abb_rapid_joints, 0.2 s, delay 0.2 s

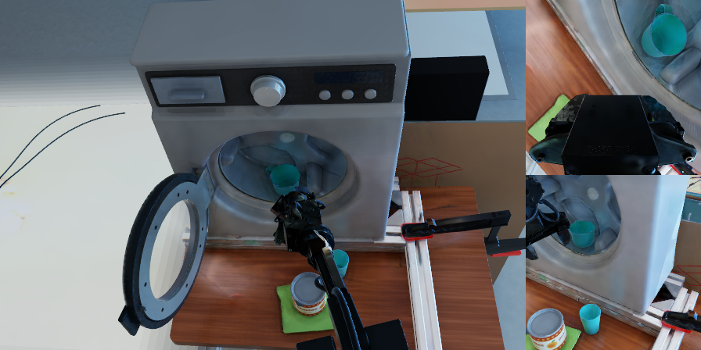R joints 17 -19 43 7 36 -47, 262 89 186, 45 21 -87, 78 -56 27, 49. Camera -201 -3 925, 60 16 -78, 11 -99 -12
MoveAbsJ [17.2,-19.4,43.0,6.6,36.2,-46.8], vmax, fine, tool0;
g_MoveTo 48.9;

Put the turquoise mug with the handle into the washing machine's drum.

Stop;
